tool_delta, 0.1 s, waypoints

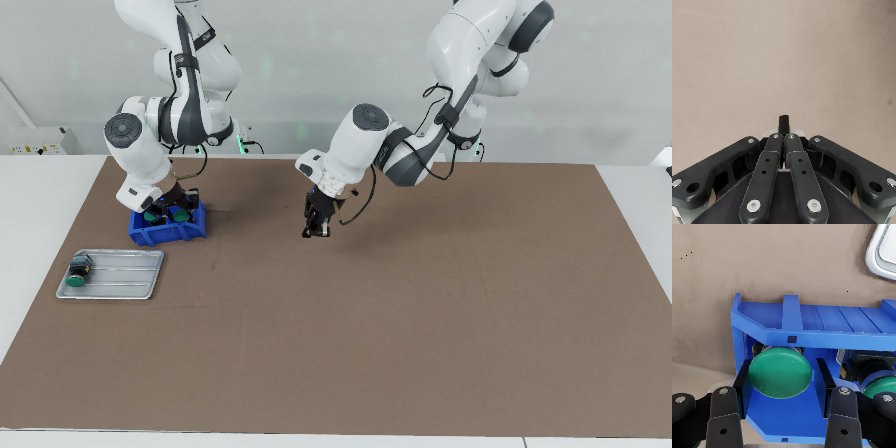R -402 808 625, -3 98 17, -97 2 -25, 47. L -57 745 523, -36 93 -8, -24 -1 97, 0. Camera 881, 1 80 60, 100 -1 0

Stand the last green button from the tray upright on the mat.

R494505450499499501501 L500499500500500500501
